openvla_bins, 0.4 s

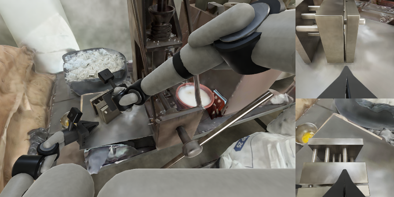R -157 -1 618, -55 5 83, 69 -53 49, 0. L -217 109 615, 64 -25 73, 73 49 -47, 0. Base. Camera 640, -1 -70 -72

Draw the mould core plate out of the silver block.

128 128 128 128 128 128 0 129 130 132 129 128 125 0 128 128 128
